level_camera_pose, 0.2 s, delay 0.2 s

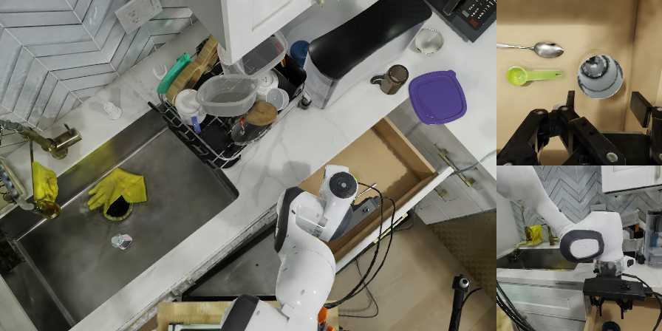R 244 1450 186, 6 100 0, -79 4 -61, 66. Camera 1642, 0 98 21, 100 0 0
R561863296506600500421504439066

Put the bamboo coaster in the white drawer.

R545841311529595506432526431024
